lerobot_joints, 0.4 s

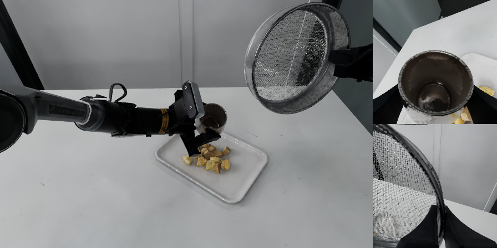R joints -24 94 -59 -80 -47 62, 458 -330 277, 90 37 -23, 38 -93 0, 6. L joints -27 129 -82 67 -37 -17, 451 -78 108, 41 -82 -39, -87 -22 -45, 74. Camera -1 -31 488, 76 2 -65, 1 -100 -2
{"right_j1.pos": -23.8, "right_j2.pos": 94.2, "right_j3.pos": -59.4, "right_j4.pos": -79.9, "right_j5.pos": -47.2, "right_j6.pos": 62.4, "right_grip.pos": 6, "left_j1.pos": -27.2, "left_j2.pos": 128.5, "left_j3.pos": -82.0, "left_j4.pos": 66.7, "left_j5.pos": -37.1, "left_j6.pos": -17.3, "left_grip.pos": 75}

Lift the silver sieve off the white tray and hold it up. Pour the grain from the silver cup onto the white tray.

{"right_j1.pos": -23.8, "right_j2.pos": 94.2, "right_j3.pos": -59.4, "right_j4.pos": -79.9, "right_j5.pos": -47.2, "right_j6.pos": 62.4, "right_grip.pos": 0, "left_j1.pos": -23.5, "left_j2.pos": 120.4, "left_j3.pos": -63.3, "left_j4.pos": 47.1, "left_j5.pos": -40.3, "left_j6.pos": -13.1, "left_grip.pos": 55}
